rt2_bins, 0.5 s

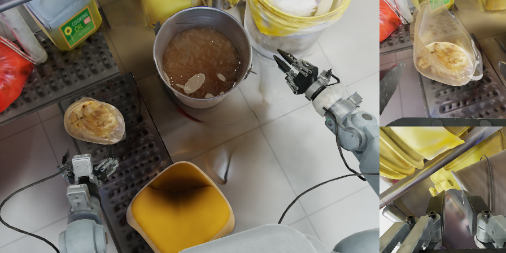R 536 -337 253, 91 40 -13, -31 43 -85, 22. L 433 214 245, 83 -11 -55, -14 -99 -1, 101. Camera 107 37 1437, 25 -7 -97, -28 -96 0

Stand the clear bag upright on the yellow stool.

0 128 128 128 128 128 128 199 145 138 126 138 123 102 104
